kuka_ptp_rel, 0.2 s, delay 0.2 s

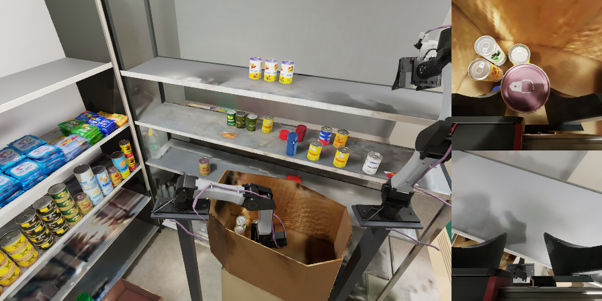R joints -17 75 116 -75 -14 -9, 275 -447 416, 84 -1 -55, -1 -100 0, 87. L joints -85 195 108 6 -57 -79, 155 44 -387, 84 -1 -55, -1 -100 -1, 70. Camera -650 189 779, 80 4 -60, 5 -100 0

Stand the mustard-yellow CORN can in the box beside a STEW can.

L: PTP_REL {A1 -0.02, A2 3.08, A3 4.77, A4 -2.27, A5 -0.02, A6 -0.34}
L: GRIP(29.3)
